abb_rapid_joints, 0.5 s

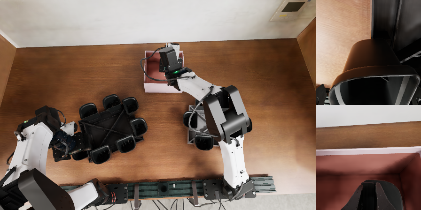R joints 24 134 96 -2 22 18, 582 -56 88, 78 -6 -62, -7 -100 0, 12. L joints 28 85 50 -66 -1 8, 163 339 84, -17 -7 -98, 35 -94 1, 86. Camera 66 22 794, 37 -1 -93, -4 -100 -1
T_ROB_R: MoveAbsJ [24.2,134.1,96.2,-2.2,22.0,18.3], vmax, fine, tool0;
T_ROB_R: g_MoveTo 11.9;
T_ROB_L: MoveAbsJ [28.2,84.8,49.9,-65.6,-1.3,7.8], vmax, fine, tool0;
T_ROB_L: g_MoveTo 86.4;

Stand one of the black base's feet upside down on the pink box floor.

T_ROB_R: MoveAbsJ [23.2,134.5,98.2,-2.9,21.0,17.5], vmax, fine, tool0;
T_ROB_R: g_MoveTo 0.0;
T_ROB_L: g_MoveTo 85.8;
